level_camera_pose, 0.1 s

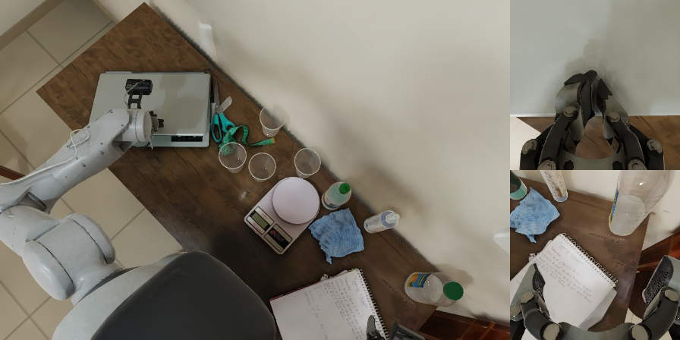R 340 1057 -137, 39 59 71, 89 -2 -46, 121. L -303 1164 430, 1 92 38, 100 0 -1, 0. Camera 1251, 0 97 24, 100 0 0
R585764216539559571589498454121 L424791358501592538600500499000

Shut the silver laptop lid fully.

L424795356501593538600500498000
